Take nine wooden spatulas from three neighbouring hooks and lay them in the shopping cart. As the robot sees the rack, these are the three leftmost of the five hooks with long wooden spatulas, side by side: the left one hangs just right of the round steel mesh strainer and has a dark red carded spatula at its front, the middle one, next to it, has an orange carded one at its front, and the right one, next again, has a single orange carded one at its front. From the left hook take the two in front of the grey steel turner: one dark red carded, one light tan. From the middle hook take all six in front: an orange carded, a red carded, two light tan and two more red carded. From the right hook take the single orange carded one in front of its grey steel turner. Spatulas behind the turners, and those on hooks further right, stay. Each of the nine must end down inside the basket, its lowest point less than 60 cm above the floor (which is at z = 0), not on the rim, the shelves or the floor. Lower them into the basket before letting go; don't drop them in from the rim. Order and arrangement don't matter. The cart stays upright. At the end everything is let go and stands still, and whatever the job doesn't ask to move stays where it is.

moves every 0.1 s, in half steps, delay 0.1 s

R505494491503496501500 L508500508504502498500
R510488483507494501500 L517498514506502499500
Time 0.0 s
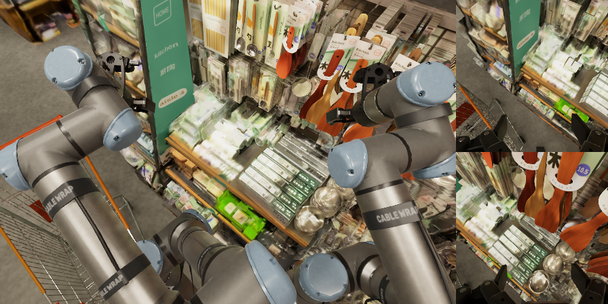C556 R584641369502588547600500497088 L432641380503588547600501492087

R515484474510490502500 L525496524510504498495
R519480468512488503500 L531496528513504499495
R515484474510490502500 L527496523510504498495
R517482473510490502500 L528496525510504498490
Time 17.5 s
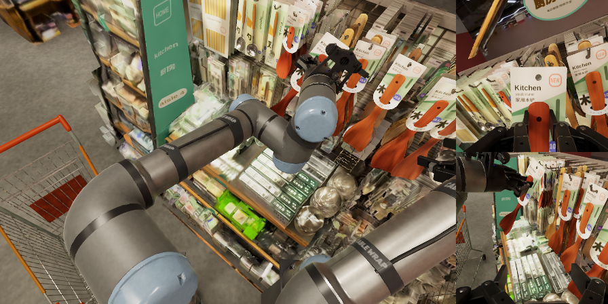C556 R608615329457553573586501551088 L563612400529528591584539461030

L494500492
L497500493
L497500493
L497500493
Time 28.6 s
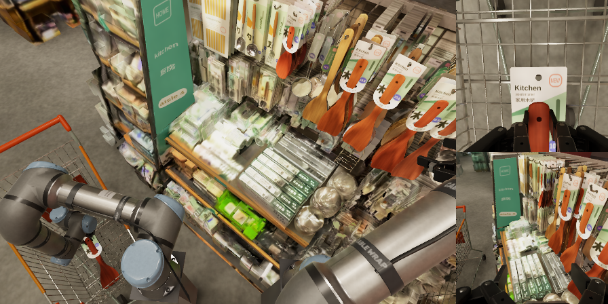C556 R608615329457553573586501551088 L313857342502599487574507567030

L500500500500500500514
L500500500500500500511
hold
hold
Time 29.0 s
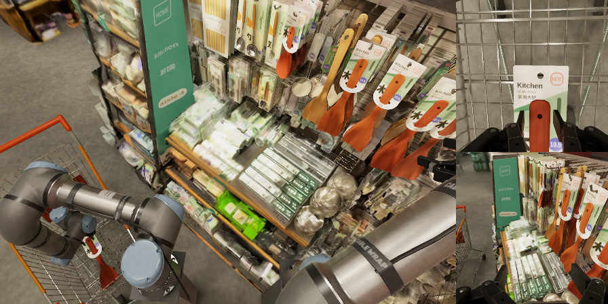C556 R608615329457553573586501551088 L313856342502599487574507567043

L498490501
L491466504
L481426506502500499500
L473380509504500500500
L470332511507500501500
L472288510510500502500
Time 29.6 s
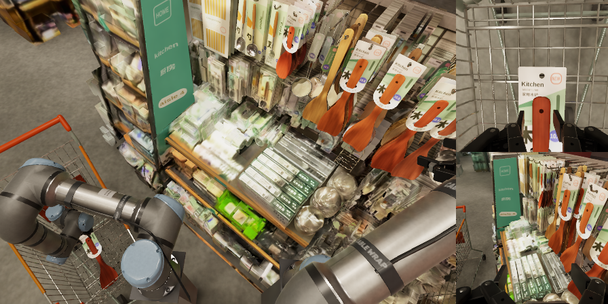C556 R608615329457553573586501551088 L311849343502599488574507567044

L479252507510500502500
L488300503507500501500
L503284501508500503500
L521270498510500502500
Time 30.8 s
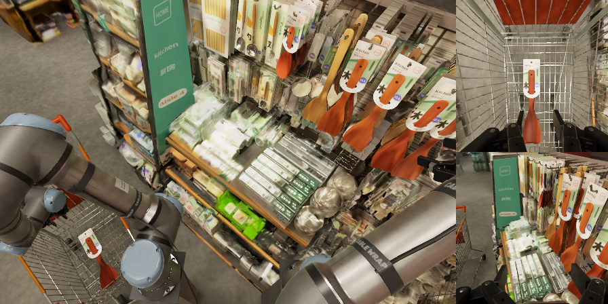C556 R608615329457553573586501551088 L321771343499600499574501567044

L591382485508500503500
L571418489
L546450491
L526472495
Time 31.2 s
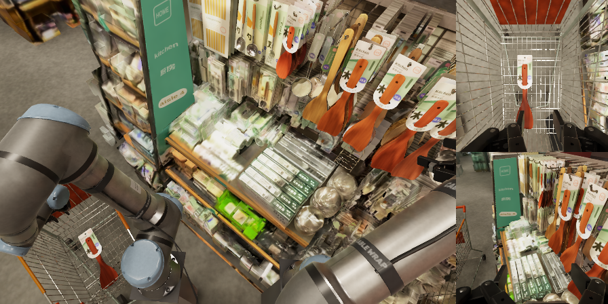C556 R608615329457553573586501551088 L332755341498600502574500567044

L514486496
L506494498
L504498498
hold
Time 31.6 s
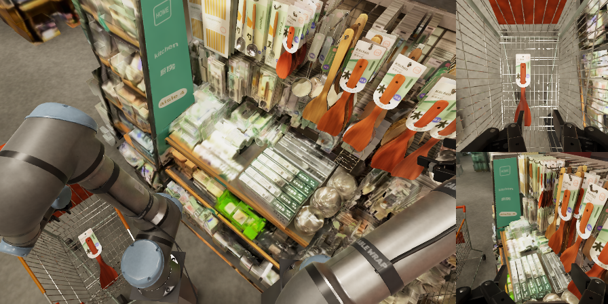C556 R608615329457553573586501551088 L335752341498600503574500567044

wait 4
L498498505
L496494521500504504500
L495486545499508509500
L493476577502512514500
L496464613502518521500
L501450650505524526500
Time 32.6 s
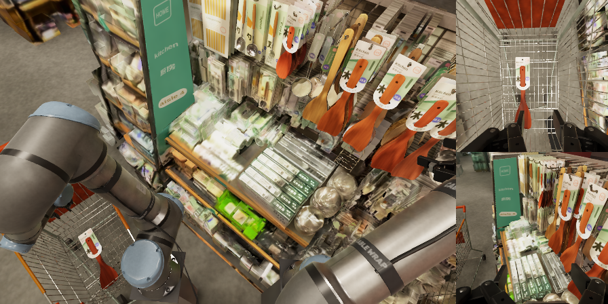C556 R608615329457553573586501551088 L334751345495600503576502565044

L512436686507530532500
L529420722511536537500
L552404756516540539500
L548422706515532531500
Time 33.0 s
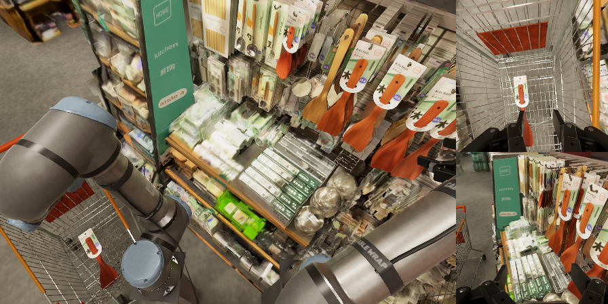C556 R608615329457553573586501551088 L335744365483598507582510556044

L574410725519534533500
L607396746526538535500
L593414699521530528500
L635394730528536529500
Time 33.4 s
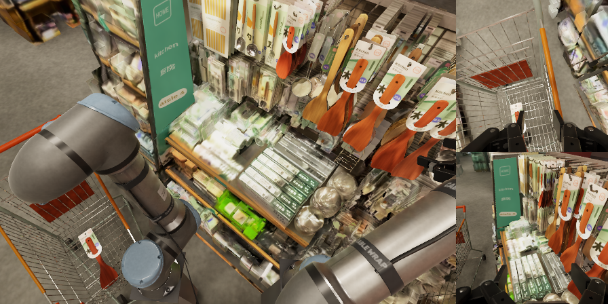C556 R608615329457553573586501551088 L343734393472594518588518544044

L607420670520528522500
L656396703528534525500
L624418654523526518500
L682390688531534522500
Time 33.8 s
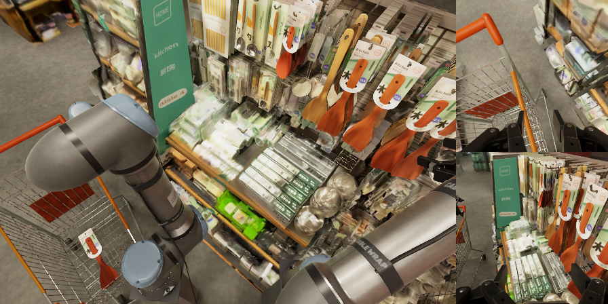C556 R608615329457553573586501551088 L358723417465588531591524534044

L645414643526526515500
L711384673533534516500
L669410632527528512500
L740378655536536513500
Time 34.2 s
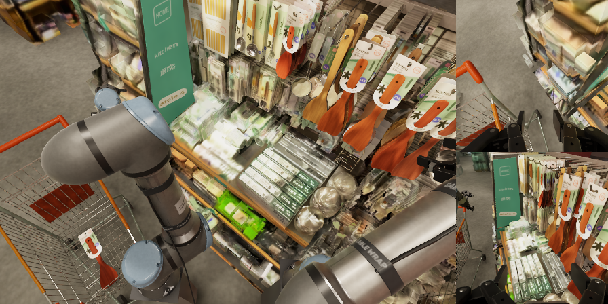C556 R608615329457553573586501551088 L377711436463581545593527526044

L690404615530528509500
L764372629539536510500
L709400594531528506500
L783368599541538504500
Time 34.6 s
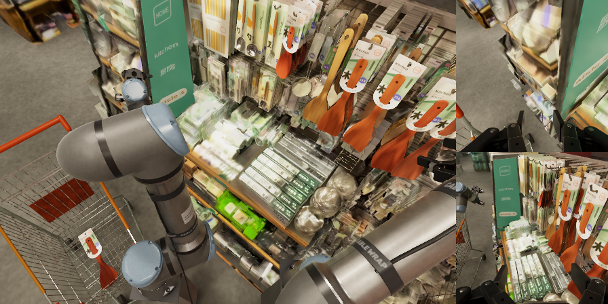C556 R608615329457553573586501551088 L403699452467573560594529517044

L723398570531528502500
L798366567540538498500
L732396545532528497500
L805366531541538494500
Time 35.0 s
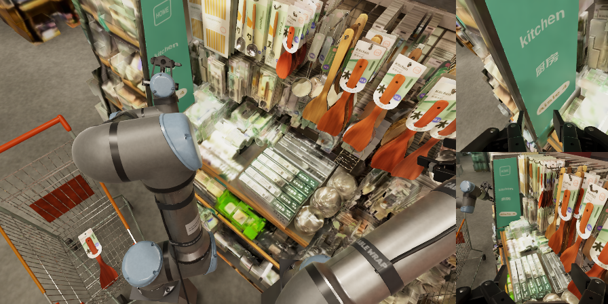C556 R608615329457553573586501551088 L433685462475562574596528508044

L736394519531530496500
L803366497539538490500
L733396492529530492500
L796368465538536486500
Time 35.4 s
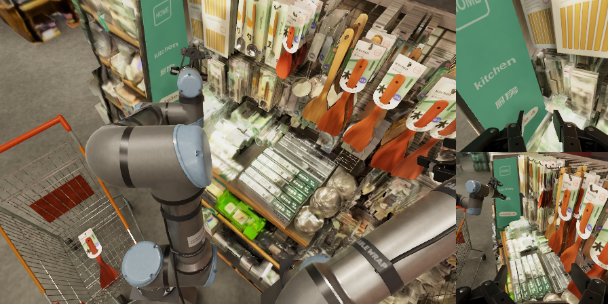C556 R608615329457553573586501551088 L465671465488551585597525498044

L727398467528528488500
L783372434534536483500
L715400443526528485500
L764376410531536480500
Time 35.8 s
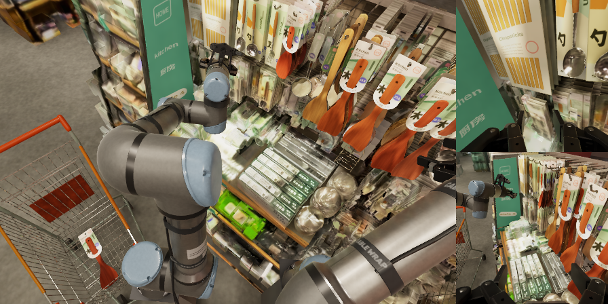C556 R608615329457553573586501551088 L496658461502540592597521488044

L699404426523528484500
L741384391528534479500
L682410412521526482500
L714392381526532478500
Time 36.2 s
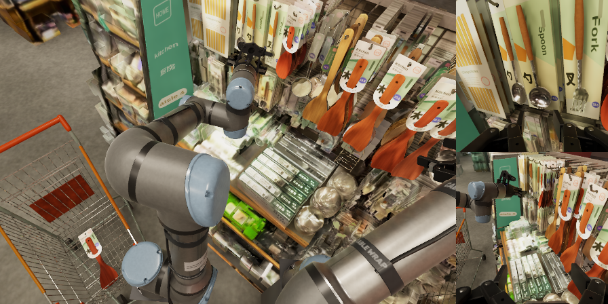C556 R608615329457553573586501551088 L523645452517529594596516478044

L661418403519524483500
L687402373521530478500
L697392349521534474500
L659410374517528478500
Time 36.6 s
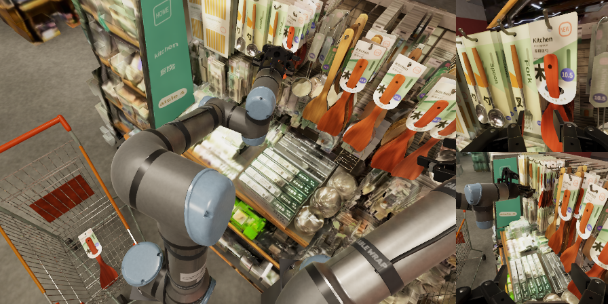C556 R608615329457553573586501551088 L543636441528520594594512469044

L660406360517530478500
L648410357516528476500
L637414357515526479500
L618424369513524479500
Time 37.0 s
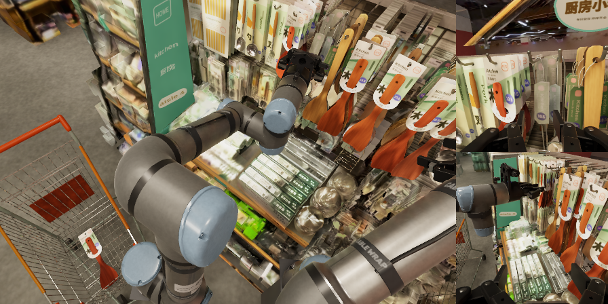C556 R608615329457553573586501551088 L565623423543508590590505457044

L587442398508518483500
L556460433506512489500
L533476460504508494500
L517486478
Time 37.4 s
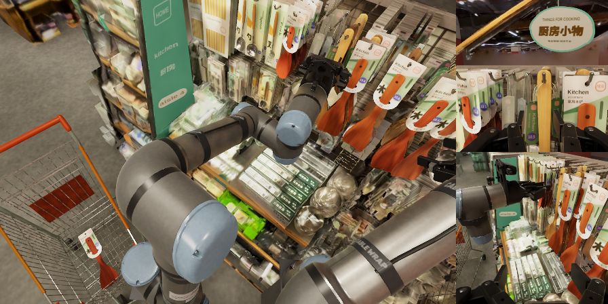C556 R608615329457553573586501551088 L577616410550501587587501450044

L510492487
L506494493
L504496494
L503496497
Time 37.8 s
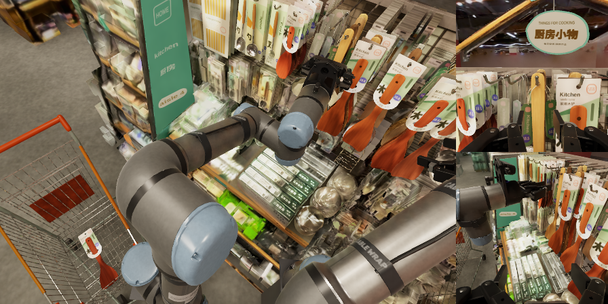C556 R608615329457553573586501551088 L578615408551500586586500449044

hold
hold
hold
hold
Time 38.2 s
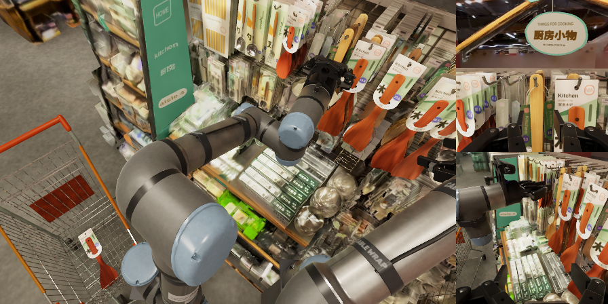C556 R608615329457553573586501551088 L579614408552500586586500448044

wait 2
L513500521499504498500
L539500562501514497500
L562500600501524497500
L565504612501526497500
L551504589502522499500
L532504560500514500500
